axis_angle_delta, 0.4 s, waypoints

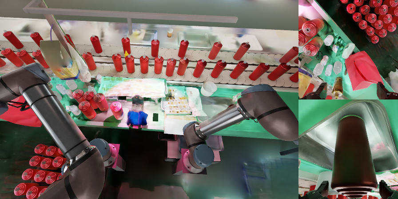R 395 -668 99, 45 72 -53, -84 54 2, 88. L 159 670 519, 30 36 -88, -76 64 0, 87. Camera -171 6 1061, 54 2 -84, 6 -100 1

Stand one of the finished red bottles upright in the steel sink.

right position: -0.6 2.6 9.8; rotation: -0.95 0.32 0.00 2.2
left position: 0.0 0.0 0.0; rotation: 0.12 -0.21 0.97 0.1
